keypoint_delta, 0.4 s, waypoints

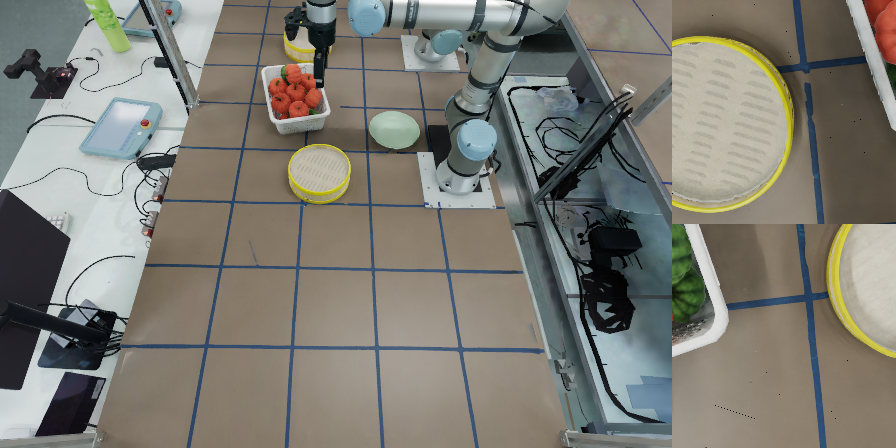R -26 680 1354, -1 100 0, 10 0 100, 89. L -22 685 881, -1 100 -4, 11 4 99, 89. Camera 1017, 3 87 49, 100 -3 0

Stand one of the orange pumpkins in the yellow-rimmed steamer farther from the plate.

R483500457505501495495501505
